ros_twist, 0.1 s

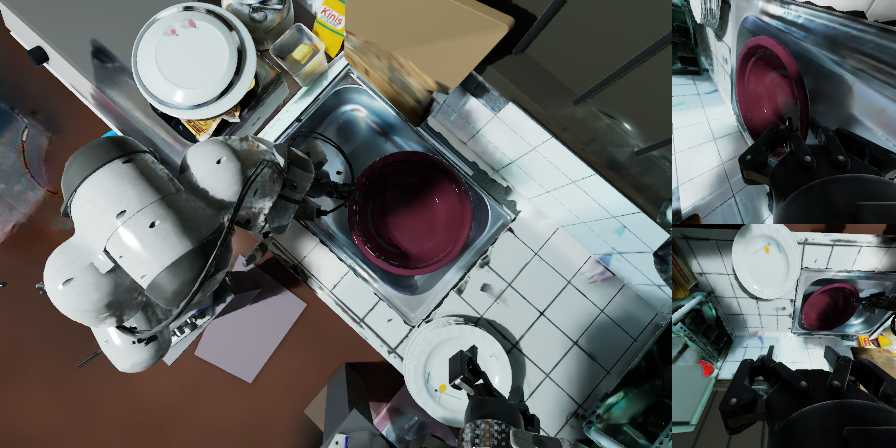R 352 -233 388, 50 0 -87, 0 100 0, 89. L 465 153 -4, 34 -64 -69, -32 61 -72, 37. Camera 303 59 1082, 8 7 -99, 67 -74 0

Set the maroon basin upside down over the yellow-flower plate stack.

right_twist: {linear: {x: 0.000, y: 0.000, z: 0.000}, angular: {x: 0.00, y: 0.00, z: 0.00}}
right_gripper: {position: 0.089}
left_twist: {linear: {x: -0.004, y: -0.004, z: -0.001}, angular: {x: 0.00, y: 0.00, z: 0.00}}
left_gripper: {position: 0.038}
